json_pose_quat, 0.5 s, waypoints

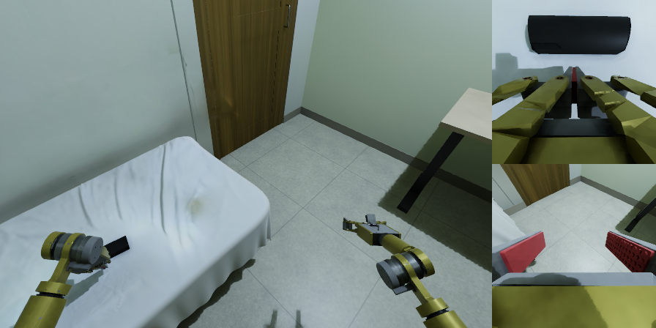R 576 -426 105, 77 -2 -64, -2 -100 1, 83. L 424 513 48, 28 19 -94, 56 -83 0, 0. Base. Camera 59 0 888, 73 0 -68, 0 -100 0
{"right": {"position": [0.576, -0.426, 0.105], "rotation": [0.007, 0.906, -0.008, 0.422], "gripper": 0.083}, "left": {"position": [0.424, 0.513, 0.048], "rotation": [0.049, -0.943, -0.287, -0.163], "gripper": 0.000}, "base": [0.000, 0.000, 0.000]}

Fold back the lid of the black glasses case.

{"left": {"position": [0.429, 0.513, 0.039], "rotation": [0.050, -0.944, -0.284, -0.162]}, "base": [0.000, 0.000, 0.001]}
